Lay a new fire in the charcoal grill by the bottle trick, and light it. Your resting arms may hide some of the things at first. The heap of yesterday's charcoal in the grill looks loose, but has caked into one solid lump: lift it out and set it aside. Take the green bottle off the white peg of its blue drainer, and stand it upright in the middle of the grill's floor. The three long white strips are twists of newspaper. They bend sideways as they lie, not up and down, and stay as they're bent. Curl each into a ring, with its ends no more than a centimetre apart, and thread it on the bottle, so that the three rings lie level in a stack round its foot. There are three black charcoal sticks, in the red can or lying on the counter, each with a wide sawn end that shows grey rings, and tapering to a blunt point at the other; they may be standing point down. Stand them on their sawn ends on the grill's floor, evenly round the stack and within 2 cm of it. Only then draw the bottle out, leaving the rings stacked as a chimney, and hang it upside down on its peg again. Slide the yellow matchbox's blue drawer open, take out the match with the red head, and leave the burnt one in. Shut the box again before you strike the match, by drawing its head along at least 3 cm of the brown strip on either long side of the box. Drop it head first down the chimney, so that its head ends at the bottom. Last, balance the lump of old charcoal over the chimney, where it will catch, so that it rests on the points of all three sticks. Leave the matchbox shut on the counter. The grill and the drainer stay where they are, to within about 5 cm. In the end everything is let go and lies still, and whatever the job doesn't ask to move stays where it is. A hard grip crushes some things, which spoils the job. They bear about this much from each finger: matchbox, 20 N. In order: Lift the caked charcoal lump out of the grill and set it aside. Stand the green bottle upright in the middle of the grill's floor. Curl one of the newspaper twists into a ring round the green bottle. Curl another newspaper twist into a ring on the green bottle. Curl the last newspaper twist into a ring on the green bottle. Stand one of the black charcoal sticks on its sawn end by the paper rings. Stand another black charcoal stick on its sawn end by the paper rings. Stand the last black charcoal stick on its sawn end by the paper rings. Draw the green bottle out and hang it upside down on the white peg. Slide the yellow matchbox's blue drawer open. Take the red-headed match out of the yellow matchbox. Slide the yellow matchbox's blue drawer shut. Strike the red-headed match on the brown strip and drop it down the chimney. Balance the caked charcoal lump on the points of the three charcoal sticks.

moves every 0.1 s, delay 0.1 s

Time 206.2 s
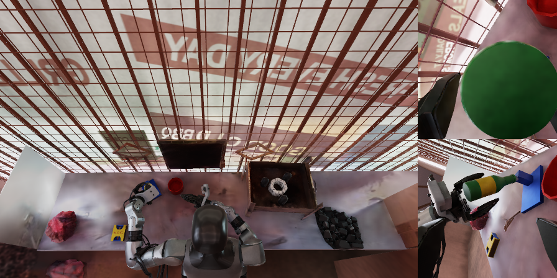C558 R463765333406499535511594532081e538767285 L420771344512566575551560439070e422750264

L496482480
L497476472
L498472472
L490487472499497495500
L481502472498493491500
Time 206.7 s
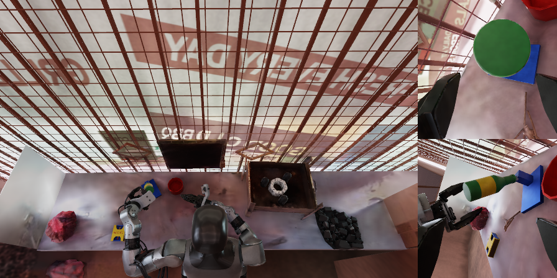C558 R463765333406499535511594532081e538767285 L417763334511566575552560440070e423749257

L473516467496490487512
L469519463496489486512
L465522456495486485507
L462523450494483483500
L462524445494481482500
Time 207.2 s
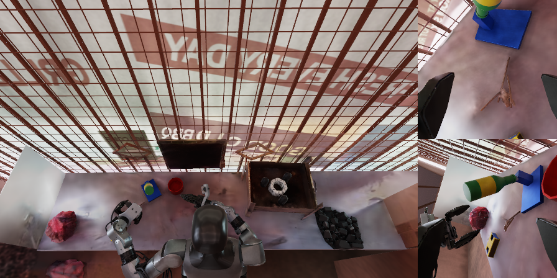C558 R463765333406499535511594532081e538767285 L403772316509569572574543449081e427750248

L462523443495479481500
L466522445495478482500e504490484
L469521447495478483500e501488487
L475519455496480484500
L479517463497481486500
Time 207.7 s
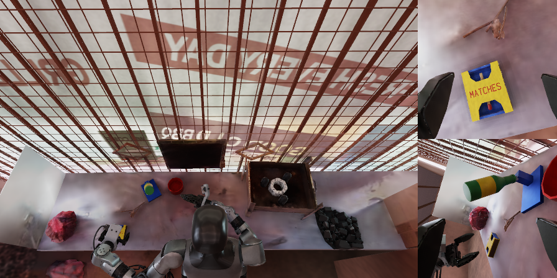C558 R463765333406499535511594532081e538767285 L389781294504573569595518475081e429749243

L485515469497483487500
L488514472497484488500
L490512477497486489500
L492512481497488490500e495492501
L496507488498493493500e496492500
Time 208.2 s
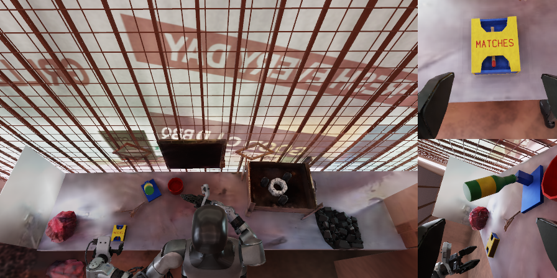C558 R463765333406499535511594532081e538767285 L383787283500575566600502497081e428747243

L500505492499497496500
L501502496
L501501497
L501501497
L502501497
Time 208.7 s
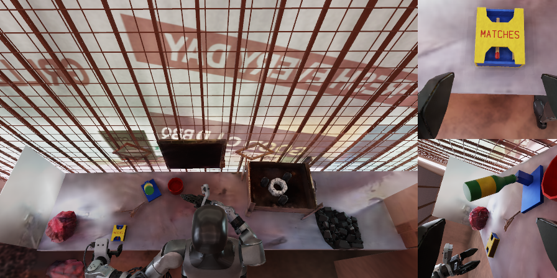C558 R463765333406499535511594532081e538767285 L383788282501575566600500499081e428746243

L501501497
hold
hold
hold
hold
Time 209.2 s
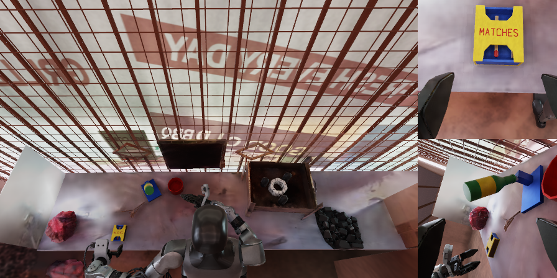C558 R463765333406499535511594532081e538767285 L383788282501575566600499499081e428747244

hold
L501507506
L501513512
L501512510
L501513507
L500513508
L500514509
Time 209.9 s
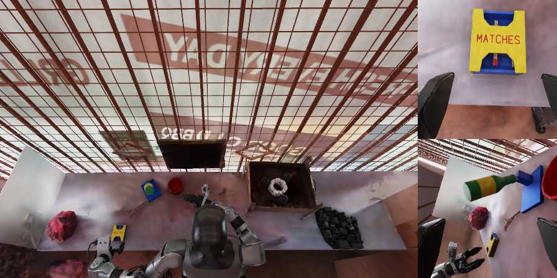C558 R463765333406499535511594532081e538767285 L383793287501574568600498500081e427749246

L500510504497501501500
L500508503497502501500
L500507504497502501500
L500508505
L500509504
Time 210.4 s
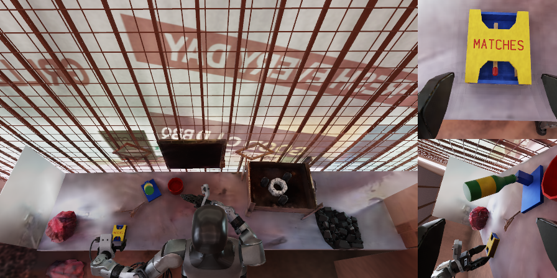C558 R463765333406499535511594532081e538767285 L384795289502574567600498499081e427750248

L500509505
L500508505
L500505503498501501494
L500503501498501501494
L499502500498501501487
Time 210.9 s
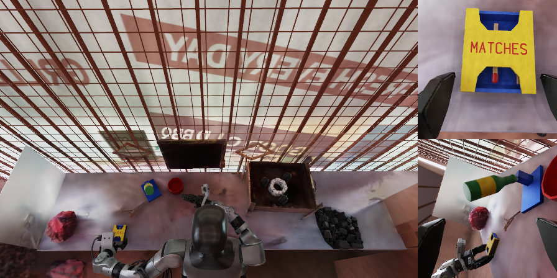C558 R463765333406499535511594532081e538767285 L384798291502574567600498499076e427751250

L499502500499501501487
L500502500499501501487
L500501501498501501487
L500501501499501501487
L500501500499501500487
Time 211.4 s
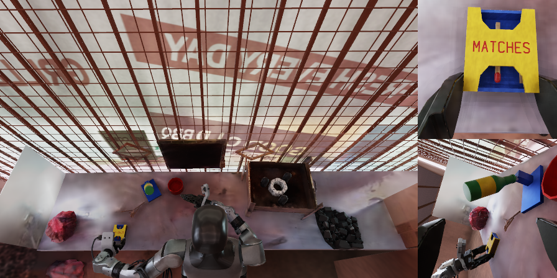C558 R463765333406499535511594532081e538767285 L384798291502575566600499498060e427751250

L500501499499500500494
L500501499499500500494
L500501499500500500494
L501502498500500500504
L500501499
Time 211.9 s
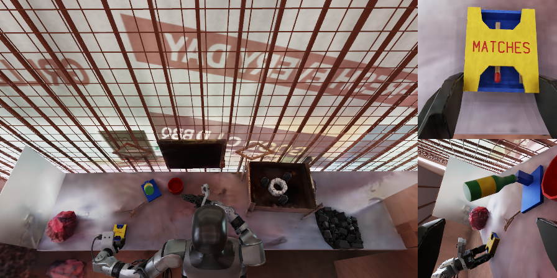C558 R463765333406499535511594532081e538767285 L383798291502575566600499498060e426751250

hold
hold
hold
R498498486507496497460 L500481499
R496495472514492494460 L500461499
R496493462521488491460 L512463513501507500500
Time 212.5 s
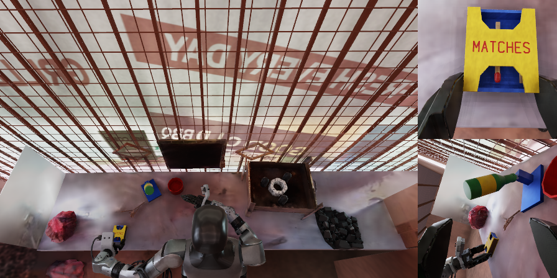C558 R463765330405500532513592538049e540767285 L383794287501579561600499499060e427750249

R496491458523487490475 L525476531504514499500
R501492460527487490487 L536490537503520499500
R503490460530486490500 L542495536501522498500
R508491466532486490500 L550495537502525498500
R509490469533485491500 L555495537502527499500
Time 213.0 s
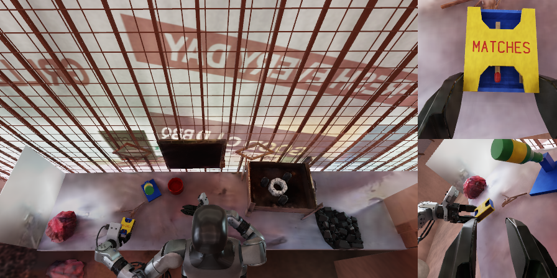C558 R464760312401506511512562577024e548764285 L399790301520579558595498469060e426747247

R512492476533486491500 L561493536503528500500
R513492480533486492500 L563493534503528500500e495496507
R514492485533487492500 L564491531503528501500e493495509
R515492488533486492500 L566491528503529500500
R515492492533486493500 L568490525504529501500
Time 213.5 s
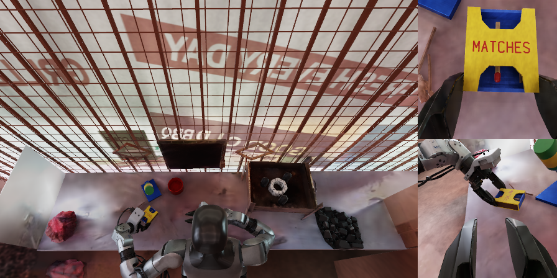C558 R470757304401516495499521598024e556758290 L422789312538580546577500436060e424747251

R517494495533486492500 L567489523504530502500
R517494498533486492500 L566488519503530503500
R518495501533486491500 L564488517503531504500
R517495503532486490500 L560489513502530504500
R518495504532486489500 L556490511501530504500
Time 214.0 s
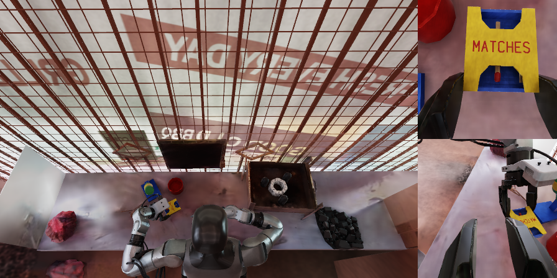C558 R477755301407533484475475594024e563748295 L448784322549582529540509409060e421745263

R519496507532486488500 L549490508500528504500
R519496508531486488500 L545492505499527503500
R520497511531487487500 L540494502498526503500
R520497513531487486500 L536495502497526504500
R521497515531487485500 L531494505499526506500
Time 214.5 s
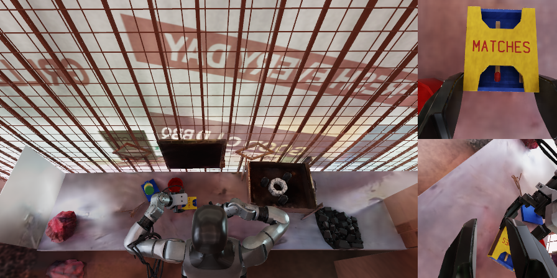C558 R485754303420558484448445565024e566737299 L467779326552585509499511401060e422743283

R521497518531487485500 L531494505499527507500
R522498520530487484500e502483502 L531493507500528507500
R522498522530488483500 L530491509500530508500e526490542
R523497525530489482500 L528491511500530508500e528485541
R524497527529489481500 L527491510500531508500
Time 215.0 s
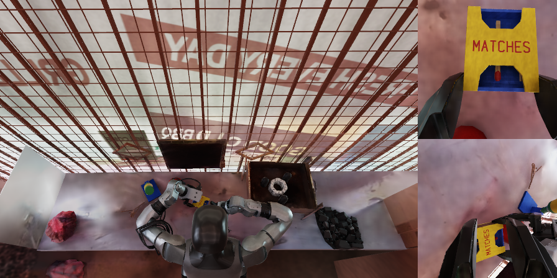C558 R494754307439579497422441523024e567728301 L481776331543589488457509410060e432742300

R523499527528488480500 L525492508499529506500
R522500527527488479500 L522490510501527506500
R520501526525487479500 L517489510501523504500
R518503524522487479500 L516490506499520502500
R515505521519487481500 L516489505499518501500
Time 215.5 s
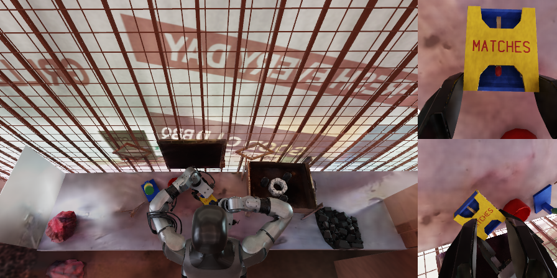C558 R502755315465592520407470479024e565721304 L490774335525593473424501435060e446733313

R513507520517488482500 L516488505499517501500
R509507517514489485500e492484506 L516487506499517501500
R506507515511490487500e491483505 L516486507499517500500
R506508512509490488500 L511488505500511499500
R505511510507491488500 L507491503500504497500
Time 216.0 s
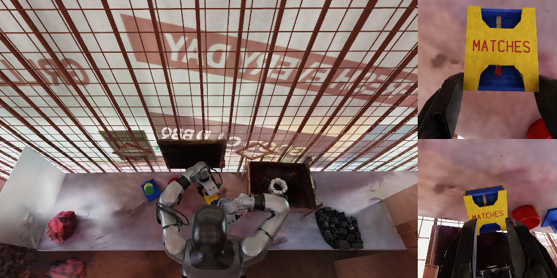C558 R505760318480593530410495456024e561717306 L494772336514593466412496453060e456726317

R503504510506495493500 L505491502501500497500
R502499510504500497500e497493501 L507488503502501496500
R502496509503502500500e500492499 L507488503502501496500
R501496509502503501500 L507488503502501496500
R501496508502503501500 L506491502501500497500
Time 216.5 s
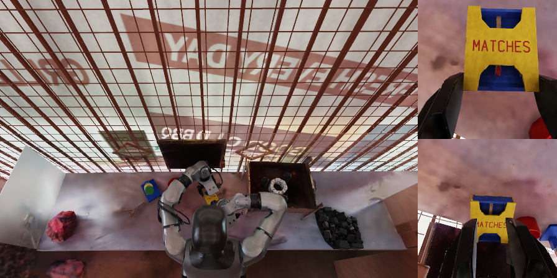C558 R506762319484594531413501451024e559716308 L494771337515593466412497453060e457725318

R500495508502503501500 L504494501
R500495507502502501500 L503496501
R500497505 L502498500
R500498503
hold
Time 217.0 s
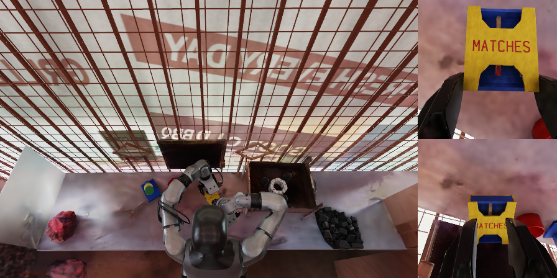C558 R506761321484593533412501453024e559716308 L495770337517593467412499453060e458724318

hold
hold
hold
R494511508500500500486
R488522515500501499486
R490525516500501499492
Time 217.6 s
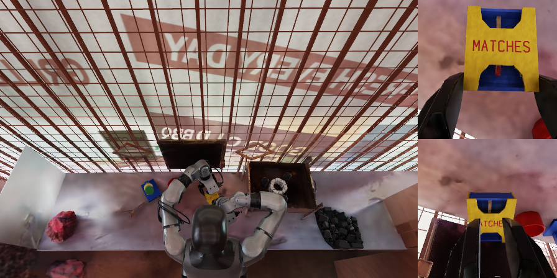C558 R503763323483593533412501453012e558717308 L495770337517593467412499453060e458724318

R495522513
R498517509
R497516505e494504503
R502513496e500502500
R507511487
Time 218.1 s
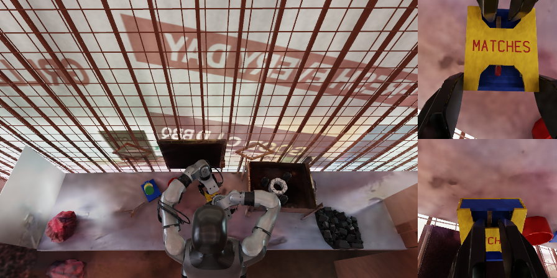C558 R502771327484593534411502454011e555721310 L495770337517593467412499453060e458724318

R508509481
R509509478
R509510478
R509510477
R509509478
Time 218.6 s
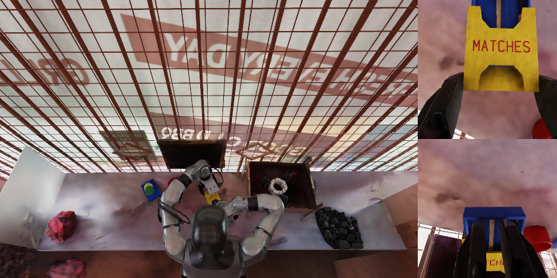C558 R506774319484592535411501455011e559723308 L495770337516593467412499453060e458724318

R509509478
R506507484
R501501494499499499507e499494501
R497496503499499499507e495488504
R498490501
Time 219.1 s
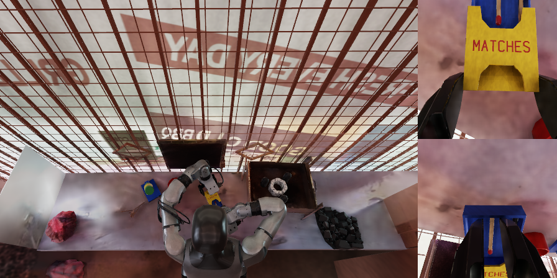C558 R507774317484592537411503454017e560723307 L495770337516593467412499453060e458724318

R500487496497501499500
R500490493497500500500
R500496494
R501501495
R500501495
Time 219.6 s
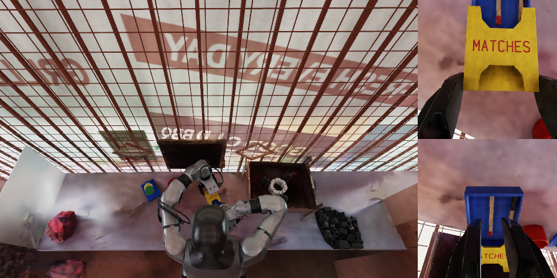C558 R507770317484592536411503455017e560720307 L495770337516593467412499453060e458724318

R500501496
R500501496
R500501497
R500501497
hold
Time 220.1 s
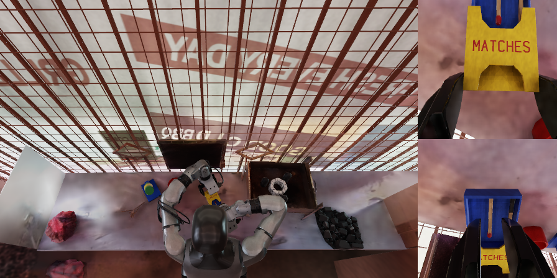C558 R507770316484593535411502454017e560720307 L495770337516593467412499453060e458724318

hold
hold
hold
R499505503
R498508505
R498508507499500500500
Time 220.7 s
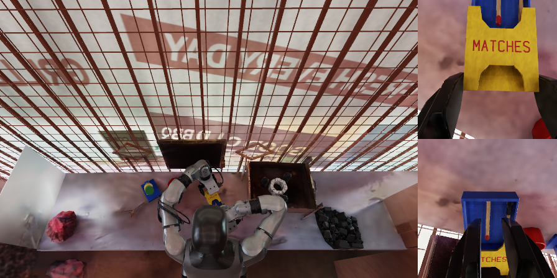C558 R507772316484593533411501454017e560720308 L495770337516593467412499453060e458724318

R499507507
R499508506
R499507505
R500506505
R500506505
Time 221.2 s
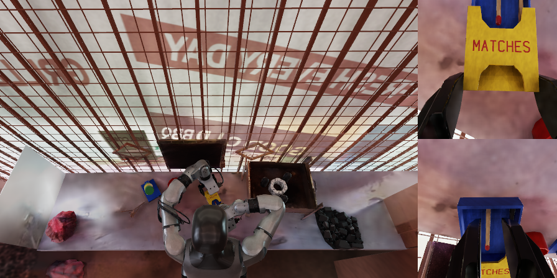C558 R506775317484593532411500454017e559722308 L495770337516593467412499453060e458724318

R499506504
R499504504502500500482
R500501503502500500482
R500500503501500500494
R500500503
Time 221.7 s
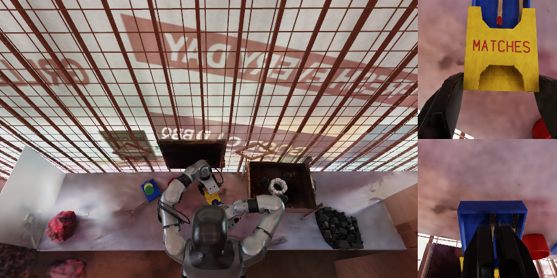C558 R506776318484593532411500454003e558723308 L495770337516593467412499453060e458724318

R501500502
hold
hold
hold
hold
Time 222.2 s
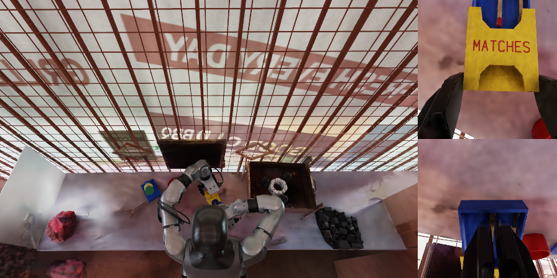C558 R506776318484593532411501454003e559722308 L495770337516593467412499453060e458724318

hold
R502490496
R504481492500502500498
R505483491498507503498 L499500502500498499500
R504491493496511505498 L497499503500496499500
R505497499496512504498 L495499505500493497500e494492498
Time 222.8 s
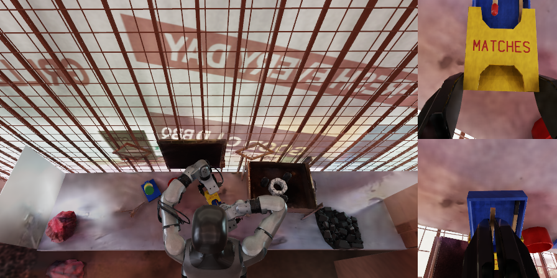C558 R508772318485593534407499462003e561720307 L494770338518593468413500451060e456723317

R505499503496511503498 L493499506500490496500e491491498
R505500505495510503498 L492501506499489496500
R506500507495510503498 L491502506498489496500
R506500508495510503498 L492501507498489496500
R506500509495510503498 L491501507498488496500
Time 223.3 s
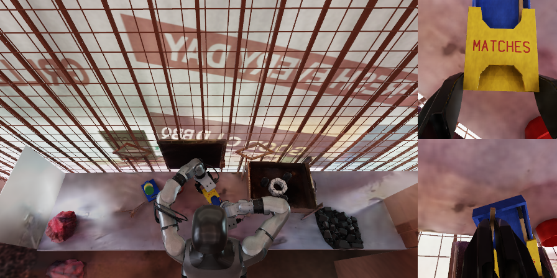C558 R511771320487594532403495475003e563720305 L492769341527592471420505440060e453721316

R506500510495510502498 L491501507499487495500
R505499510496510502498 L492501507499488495500
R505498511496510502498 L492501506499489495500
R505497513496510503498 L493500507499489496500e492497497
R505497515496511503497 L492499507499488495500e492496497
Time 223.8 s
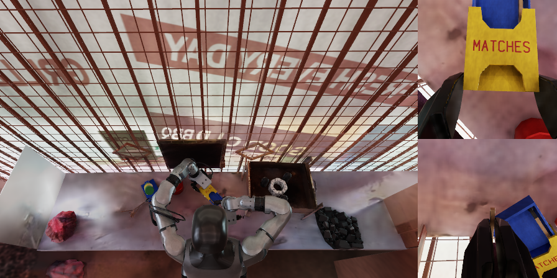C558 R514771326489595529401492490003e564720304 L488769344538590477432510427060e448721315

R505496515497510502497 L492501507498488496500
R504495515497510502497 L491501507498488496500
R502495513497508502497 L493500506499490496500
R501496510498507502497 L493501505499491497500
R500496509498505502497 L495502503499493498500
